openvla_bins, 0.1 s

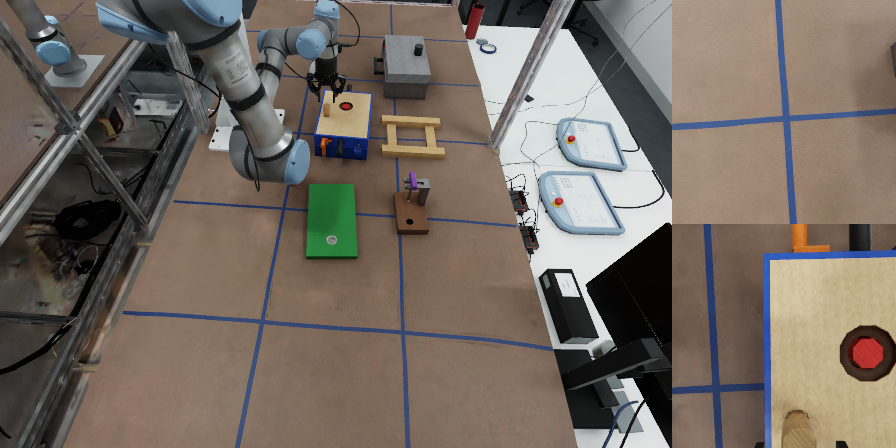R -34 -460 1319, -1 58 82, 99 9 -6, 50. L 208 -1148 1722, 11 60 79, -15 80 -59, 88. Camera 986, 1 -58 -82

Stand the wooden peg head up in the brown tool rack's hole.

128 131 132 128 128 128 144 128 128 128 128 128 128 255
